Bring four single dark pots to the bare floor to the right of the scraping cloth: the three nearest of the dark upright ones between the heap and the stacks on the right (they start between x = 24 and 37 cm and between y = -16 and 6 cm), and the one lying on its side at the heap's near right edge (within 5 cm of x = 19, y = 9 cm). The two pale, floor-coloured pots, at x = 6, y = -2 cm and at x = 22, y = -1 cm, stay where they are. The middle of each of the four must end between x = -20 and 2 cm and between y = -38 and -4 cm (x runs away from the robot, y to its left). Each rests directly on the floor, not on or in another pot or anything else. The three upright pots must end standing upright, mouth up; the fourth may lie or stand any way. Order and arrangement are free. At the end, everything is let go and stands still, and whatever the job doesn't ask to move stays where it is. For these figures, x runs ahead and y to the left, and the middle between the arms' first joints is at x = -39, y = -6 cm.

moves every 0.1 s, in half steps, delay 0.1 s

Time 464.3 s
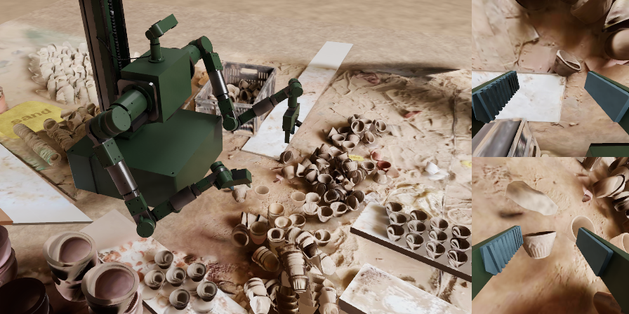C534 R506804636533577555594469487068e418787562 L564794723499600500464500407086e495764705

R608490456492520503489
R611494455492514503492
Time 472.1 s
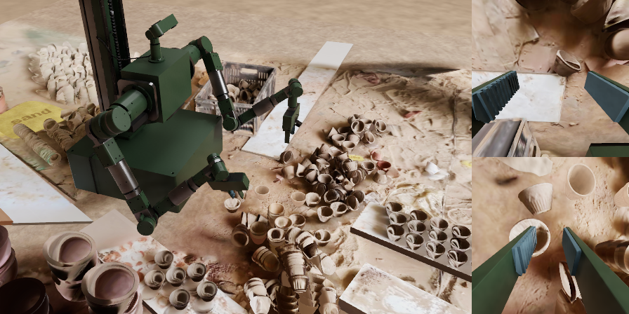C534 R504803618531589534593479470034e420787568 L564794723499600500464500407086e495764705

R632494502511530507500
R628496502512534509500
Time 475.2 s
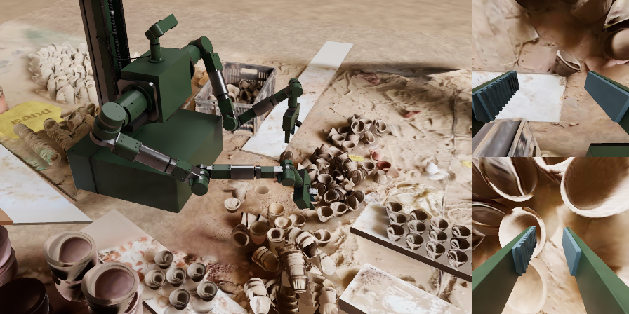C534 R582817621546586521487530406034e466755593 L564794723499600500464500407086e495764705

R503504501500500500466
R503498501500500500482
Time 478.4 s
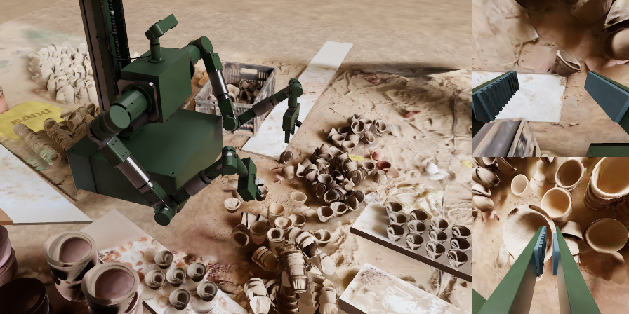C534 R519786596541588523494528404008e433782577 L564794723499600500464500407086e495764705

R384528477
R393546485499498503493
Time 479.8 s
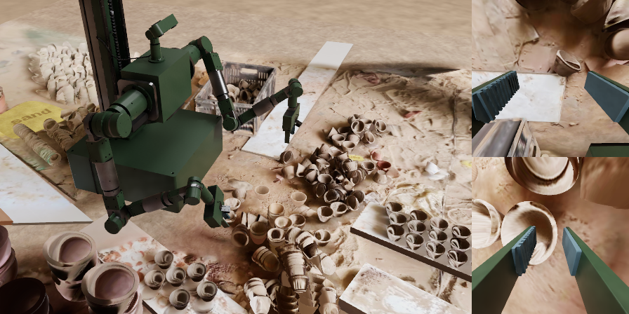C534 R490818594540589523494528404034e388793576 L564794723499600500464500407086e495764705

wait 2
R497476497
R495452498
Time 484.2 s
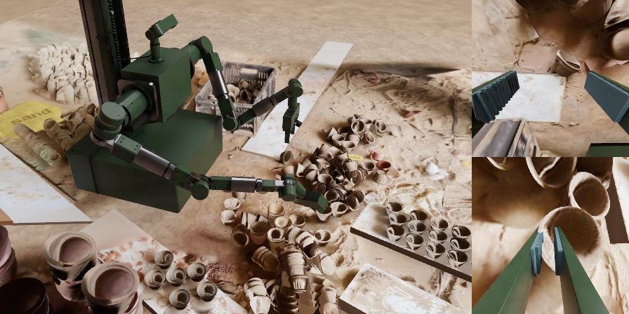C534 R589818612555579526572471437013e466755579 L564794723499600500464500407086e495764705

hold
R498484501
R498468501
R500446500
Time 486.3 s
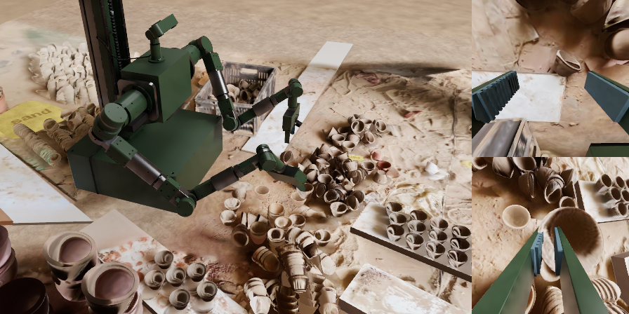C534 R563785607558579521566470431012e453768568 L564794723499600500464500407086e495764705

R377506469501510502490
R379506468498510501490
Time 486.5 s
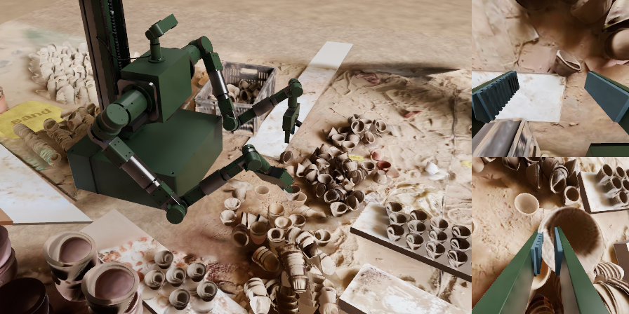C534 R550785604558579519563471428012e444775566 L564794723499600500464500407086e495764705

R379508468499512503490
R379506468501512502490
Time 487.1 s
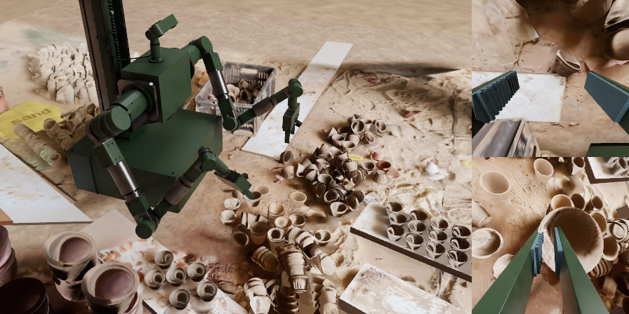C534 R508786594559580510553471420012e414787559 L564794723499600500464500407086e495764705

R388536471499512503490
R402552475501512502490
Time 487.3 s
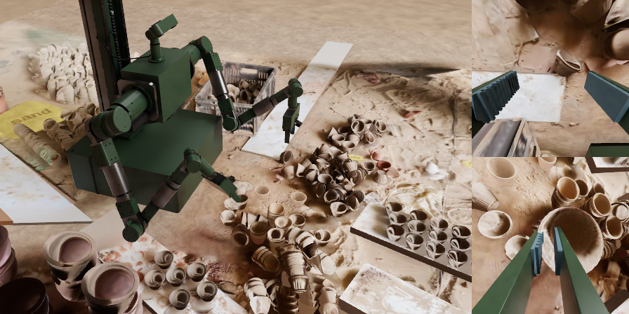C534 R498788591559581508551471419012e405788557 L564794723499600500464500407086e495764705

R428572481499512503490
R445588488499512504490
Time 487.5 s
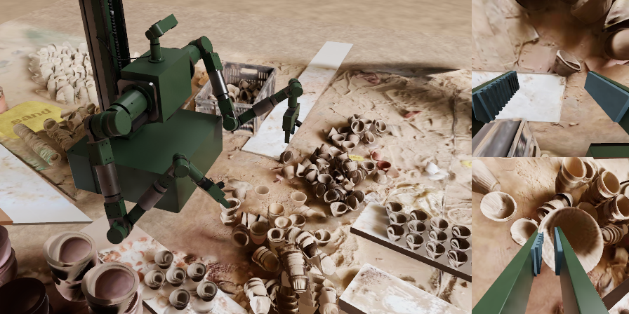C534 R489794589559581505547472416012e391790556 L564794723499600500464500407086e495764705

R461586492501508504490
R473578495501506502490
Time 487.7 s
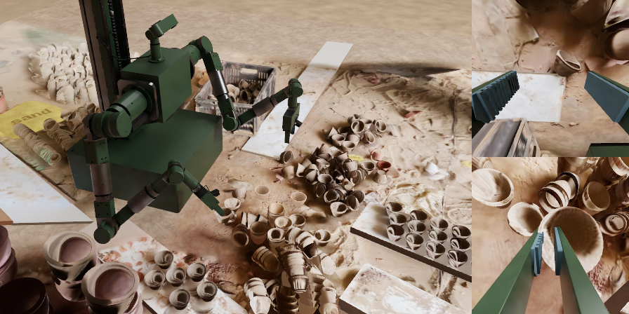C534 R485803587558581503543472414012e380789556 L564794723499600500464500407086e495764705

R480562497
R489544498
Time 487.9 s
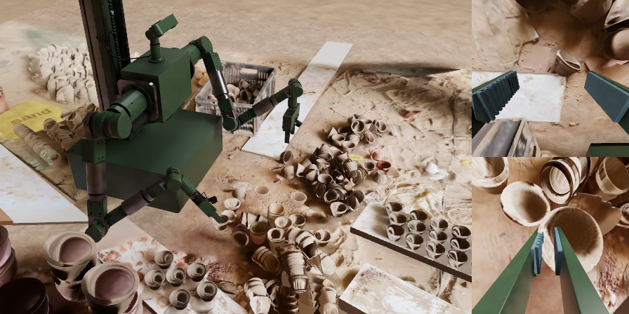C534 R482810587558581502542472414012e372788556 L564794723499600500464500407086e495764705

R496534499
R498532501
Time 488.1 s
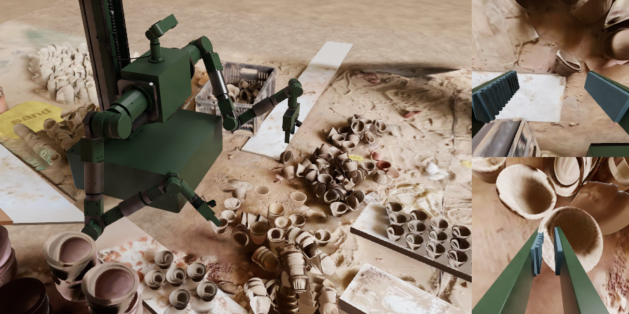C534 R481814587558581502542472414012e369788555 L564794723499600500464500407086e495764705

R498518501500502500523
R497504499498502501523
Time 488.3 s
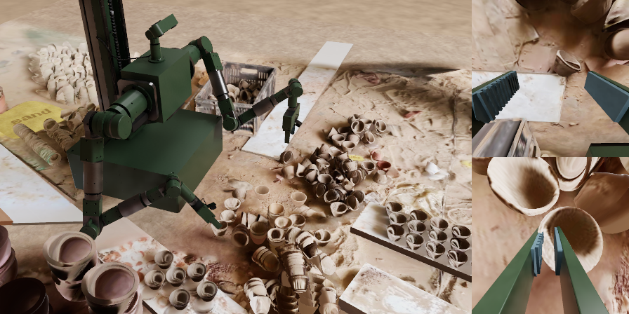C534 R481817586558581501541472413017e367787556 L564794723499600500464500407086e495764705

R500500500500500500513
hold
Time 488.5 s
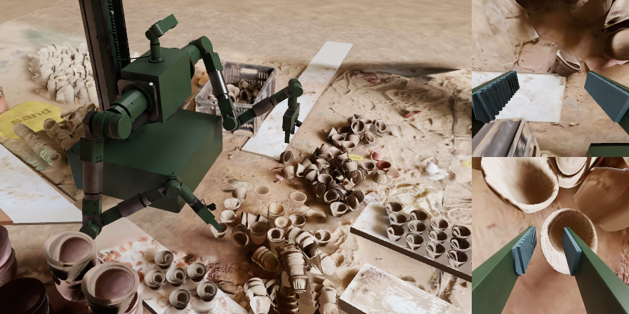C534 R481818586558582501541471413034e367787556 L564794723499600500464500407086e495764705

hold
hold
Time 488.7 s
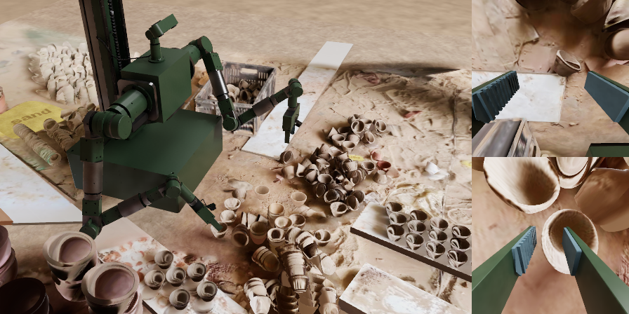C534 R481818586558581501541472413034e367787556 L564794723499600500464500407086e495764705

hold
R496482501
R494462500
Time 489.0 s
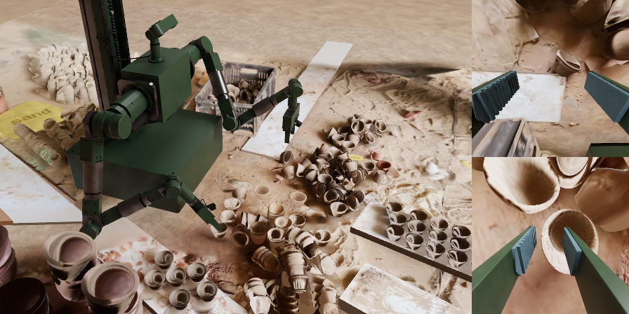C534 R481817586558582501541472413034e367787556 L564794723499600500464500407086e495764705

R491442499
R493426498
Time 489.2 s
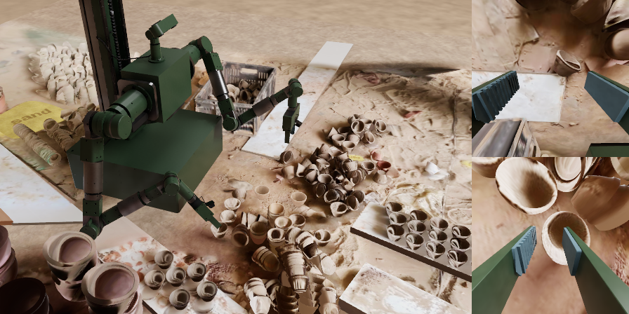C534 R480813586557582501541472413034e369788555 L564794723499600500464500407086e495764705

R495420493
R498418488
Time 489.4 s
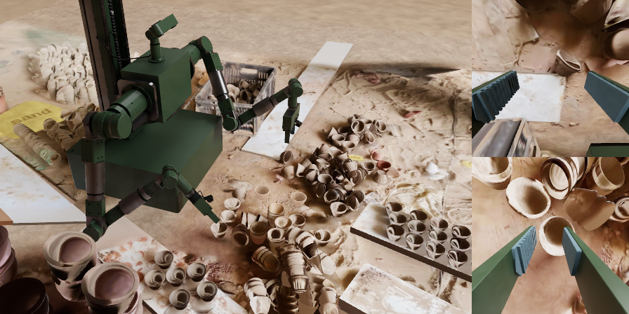C534 R479804585557582501541472413034e373788555 L564794723499600500464500407086e495764705

R499438490
R500458494
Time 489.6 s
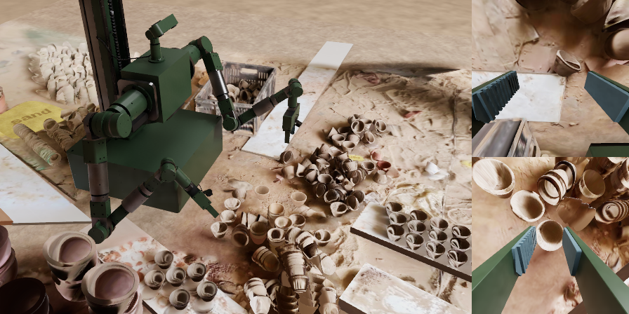C534 R478796584558582500541472413034e379789555 L564794723499600500464500407086e495764705

R501478497
R500496500
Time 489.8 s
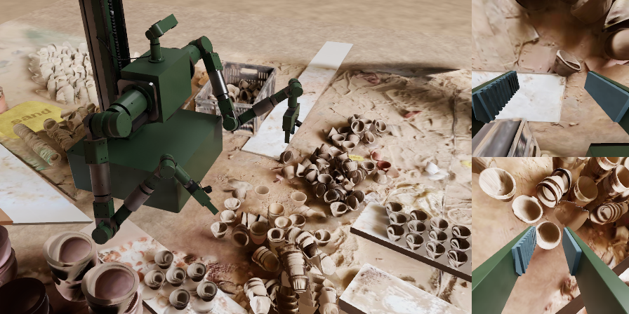C534 R478793584558582501541472413034e382789554 L564794723499600500464500407086e495764705

hold
hold
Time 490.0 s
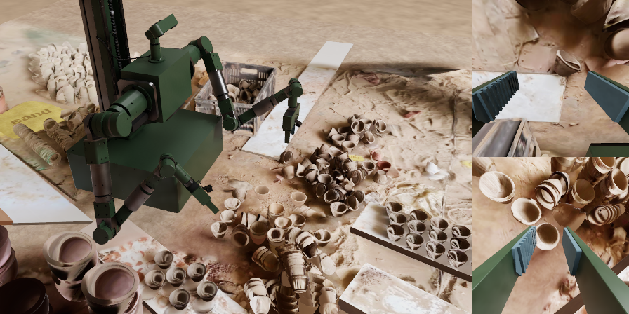C534 R478792584558582500541472413034e383789554 L564794723499600500464500407086e495764705

hold
hold
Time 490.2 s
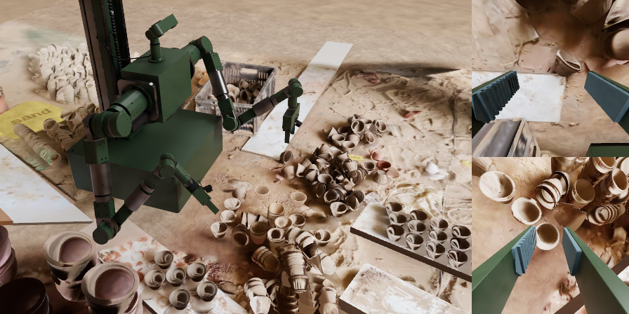C534 R478792584558582500541472413034e383789554 L564794723499600500464500407086e495764705

hold
hold
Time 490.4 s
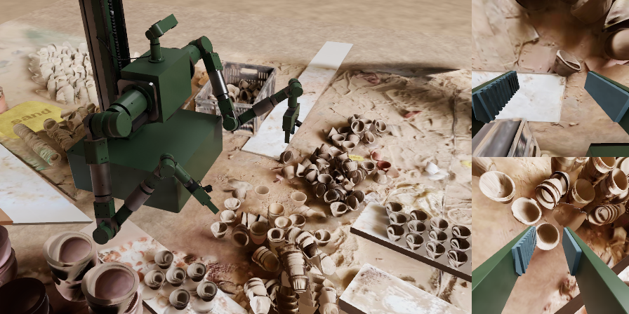C534 R478792584558582500541472413034e383789554 L564794723499600500464500407086e495764705

hold
hold
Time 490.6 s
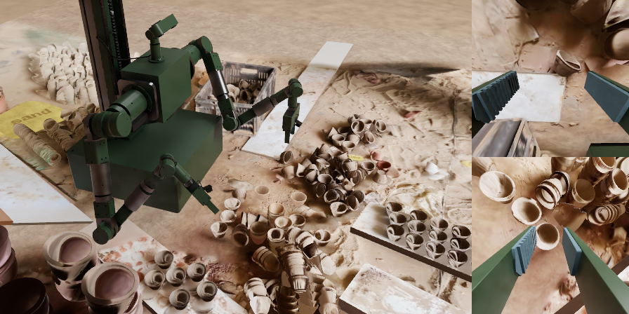C534 R478792584558582501541472413034e383789554 L564794723499600500464500407086e495764705

hold
hold
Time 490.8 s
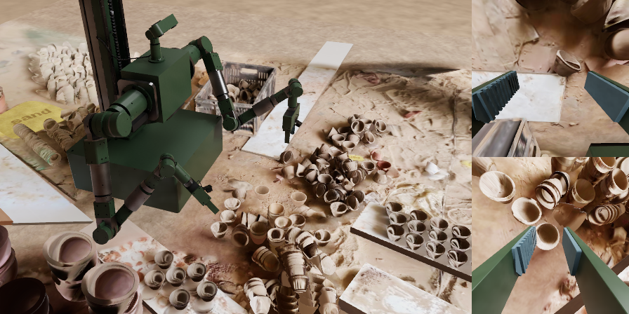C534 R478792584558582501541472413034e383789554 L564794723499600500464500407086e495764705

hold
hold
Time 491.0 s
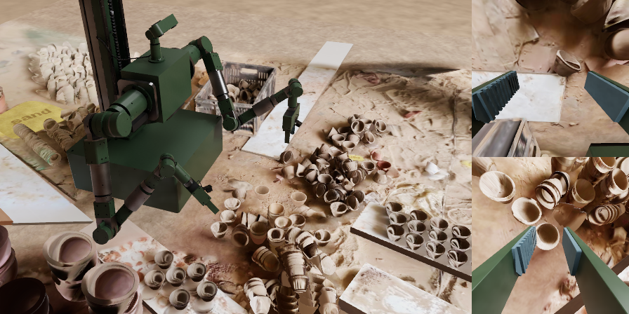C534 R478792584558582501541472413034e383789554 L564794723499600500464500407086e495764705

done
